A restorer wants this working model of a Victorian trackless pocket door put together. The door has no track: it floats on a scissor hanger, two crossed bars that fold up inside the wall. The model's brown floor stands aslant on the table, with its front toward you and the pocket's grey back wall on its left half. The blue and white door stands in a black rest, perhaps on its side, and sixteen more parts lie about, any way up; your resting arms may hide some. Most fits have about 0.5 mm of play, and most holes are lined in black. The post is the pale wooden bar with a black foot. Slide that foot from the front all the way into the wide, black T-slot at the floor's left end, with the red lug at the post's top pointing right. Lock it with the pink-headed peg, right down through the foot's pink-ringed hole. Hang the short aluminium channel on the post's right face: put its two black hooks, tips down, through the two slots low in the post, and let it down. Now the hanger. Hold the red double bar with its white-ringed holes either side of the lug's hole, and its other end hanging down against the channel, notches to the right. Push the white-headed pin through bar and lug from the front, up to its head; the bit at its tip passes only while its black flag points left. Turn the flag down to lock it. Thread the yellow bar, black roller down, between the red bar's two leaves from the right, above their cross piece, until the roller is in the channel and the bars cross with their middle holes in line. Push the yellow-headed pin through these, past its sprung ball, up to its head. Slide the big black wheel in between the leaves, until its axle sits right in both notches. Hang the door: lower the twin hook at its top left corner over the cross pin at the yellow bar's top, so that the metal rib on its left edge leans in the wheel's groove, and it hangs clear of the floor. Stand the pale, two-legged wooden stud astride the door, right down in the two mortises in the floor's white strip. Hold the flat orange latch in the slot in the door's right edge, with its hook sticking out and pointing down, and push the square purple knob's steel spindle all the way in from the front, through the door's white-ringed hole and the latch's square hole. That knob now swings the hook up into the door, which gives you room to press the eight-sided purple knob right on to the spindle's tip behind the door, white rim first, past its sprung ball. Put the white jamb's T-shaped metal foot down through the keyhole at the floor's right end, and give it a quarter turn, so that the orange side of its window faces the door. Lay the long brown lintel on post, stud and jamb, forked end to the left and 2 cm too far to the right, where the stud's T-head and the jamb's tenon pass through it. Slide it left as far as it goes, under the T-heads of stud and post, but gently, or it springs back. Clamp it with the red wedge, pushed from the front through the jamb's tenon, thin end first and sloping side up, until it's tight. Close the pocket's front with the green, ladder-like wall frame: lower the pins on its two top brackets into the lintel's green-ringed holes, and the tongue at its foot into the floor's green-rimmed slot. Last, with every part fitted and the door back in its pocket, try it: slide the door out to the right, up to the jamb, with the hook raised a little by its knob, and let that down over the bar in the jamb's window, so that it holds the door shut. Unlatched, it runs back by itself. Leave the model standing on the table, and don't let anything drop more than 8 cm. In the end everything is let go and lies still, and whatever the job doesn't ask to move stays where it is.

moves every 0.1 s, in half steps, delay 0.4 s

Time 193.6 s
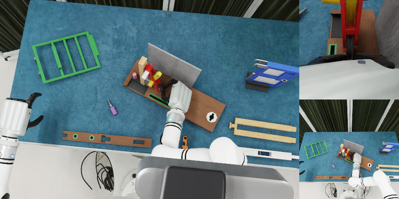C578 R513762318438569537550499587011e553689252 L408729296538579548509445583071e379664218

R494502501
R496502498
hold
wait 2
R498500500500500500514
R498500500500500500505
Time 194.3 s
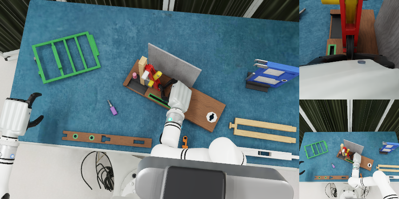C578 R513762318438569537550498587011e553689252 L408729296538579548509445583071e379664218

hold
hold
hold
hold
hold
R500500498500500500511
